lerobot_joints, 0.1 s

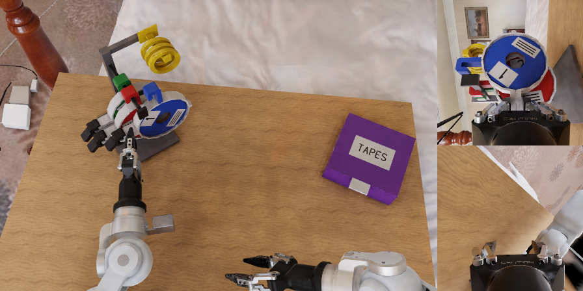R joints 43 23 -107 117 -78 13 24, 350 -49 197, 10 84 -53, -66 45 60, 69. L joints 62 -77 -13 -104 84 32 8, 608 237 221, 97 24 0, 0 1 -100, 20. Camera 154 -41 1076, 47 8 -88, 16 -99 0
{"right_j1.pos": 42.6, "right_j2.pos": 23.5, "right_j3.pos": -107.0, "right_j4.pos": 116.6, "right_j5.pos": -78.0, "right_j6.pos": 12.9, "right_j7.pos": 23.6, "right_grip.pos": 69, "left_j1.pos": 61.5, "left_j2.pos": -76.6, "left_j3.pos": -13.3, "left_j4.pos": -103.6, "left_j5.pos": 83.8, "left_j6.pos": 32.2, "left_j7.pos": 8.5, "left_grip.pos": 20}

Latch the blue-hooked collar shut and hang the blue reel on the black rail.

{"right_j1.pos": 42.6, "right_j2.pos": 23.5, "right_j3.pos": -107.0, "right_j4.pos": 116.6, "right_j5.pos": -78.0, "right_j6.pos": 12.9, "right_j7.pos": 23.6, "right_grip.pos": 69, "left_j1.pos": 61.4, "left_j2.pos": -76.6, "left_j3.pos": -13.4, "left_j4.pos": -103.6, "left_j5.pos": 83.8, "left_j6.pos": 32.1, "left_j7.pos": 8.5, "left_grip.pos": 0}
